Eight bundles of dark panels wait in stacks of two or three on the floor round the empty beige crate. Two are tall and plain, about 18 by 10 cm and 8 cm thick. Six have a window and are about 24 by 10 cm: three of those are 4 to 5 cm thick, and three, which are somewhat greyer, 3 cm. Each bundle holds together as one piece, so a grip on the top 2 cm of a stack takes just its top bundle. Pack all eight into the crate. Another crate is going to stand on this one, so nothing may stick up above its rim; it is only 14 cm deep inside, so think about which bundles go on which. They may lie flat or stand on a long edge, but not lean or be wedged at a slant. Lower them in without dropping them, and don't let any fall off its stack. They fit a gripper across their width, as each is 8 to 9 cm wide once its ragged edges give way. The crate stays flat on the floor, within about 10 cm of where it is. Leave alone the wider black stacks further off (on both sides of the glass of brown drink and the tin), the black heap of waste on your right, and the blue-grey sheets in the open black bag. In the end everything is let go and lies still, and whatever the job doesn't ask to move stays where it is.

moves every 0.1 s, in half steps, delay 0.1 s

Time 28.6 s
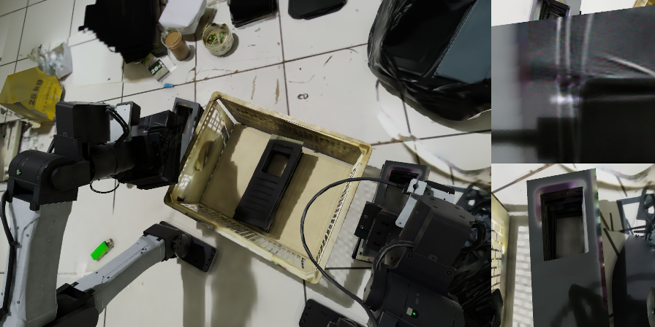C568 R530646260519588543593498463097 L406629297500590543600499503081

R491502505506492504500 L558480479515498501490
R491502503504494505500 L559478486517498500490
R492502503503494503500 L561476491519498500490
R495502504503496503500 L561470493520498497490
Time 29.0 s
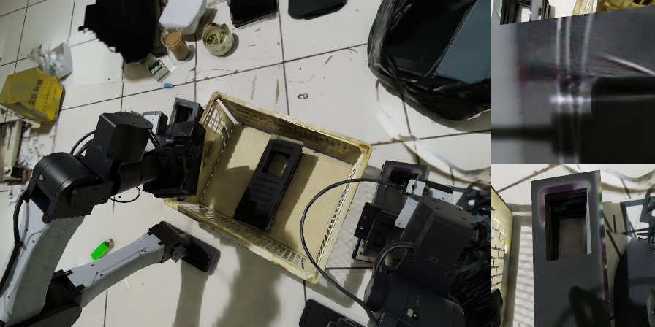C568 R530646260518588544594499465097 L420630291501591541600501493081

R497502503 L562464495521498495490
L565460498523500492490
L570458499523500492490
L571460496523502492490
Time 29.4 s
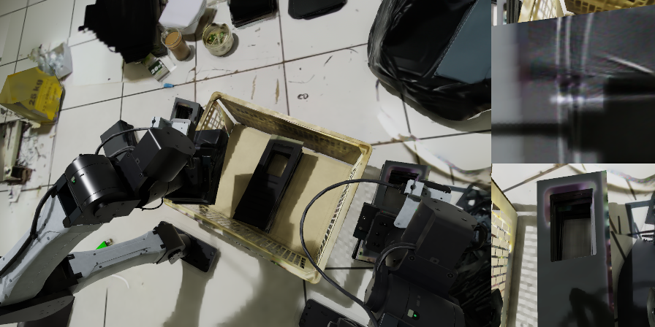C568 R529646260516588545594500466097 L433631286503591541599503486081

L571460498522502490490
L571458498521504488490
L574458499521504488490
L578458498519508487490
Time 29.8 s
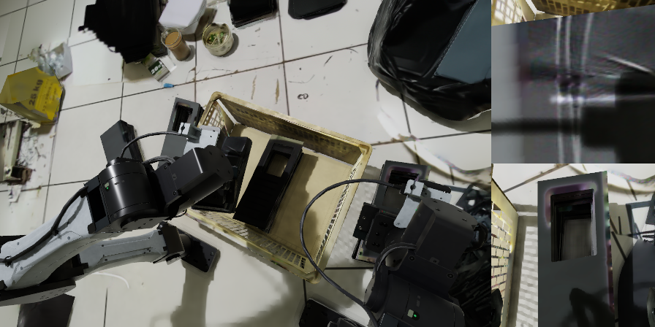C568 R529646261516588546594501467097 L446632282505591541598505479081

L580460497519510487490
L582460499519514487490
L586460497520518484490
L586460497518522485490
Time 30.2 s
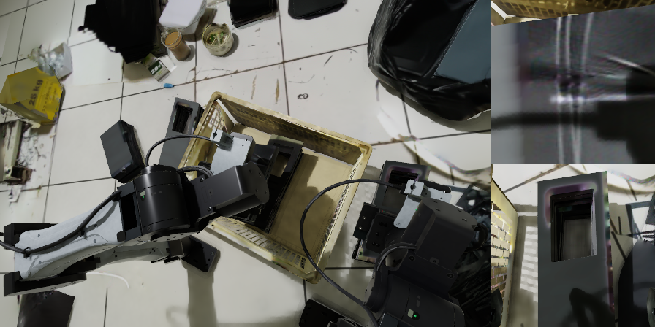C568 R529646261516588546594501467097 L459632278508591540595505470081

L585460495518526485490
L585464495516518486490
L583466494516512486490
L561464500514504486490
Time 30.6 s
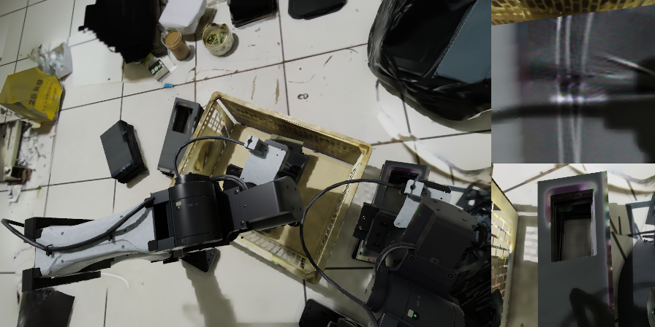C568 R529646261516588546594501467097 L472634274513591540591504459081

L551468505516500484490
L545466507515498482490
L543468508515498482490
L541468509516496484490
